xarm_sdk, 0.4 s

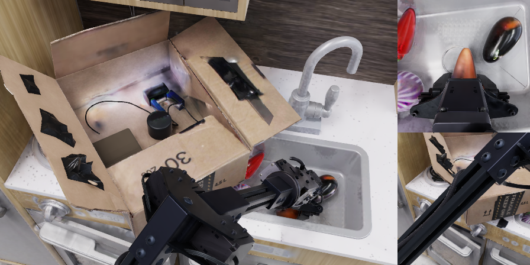R 385 -229 -40, 25 -1 -97, -6 -100 0, 39. Camera 27 -161 624, 58 15 -80, 26 -97 0
arm.set_servo_cartesian([385.4, -229.3, -40.3, -179.8, -14.6, -3.5])
arm.set_gripper_position(622)

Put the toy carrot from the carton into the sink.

arm.set_servo_cartesian([391.7, -224.1, -39.1, -180.1, -16.0, -2.6])
arm.set_gripper_position(0)
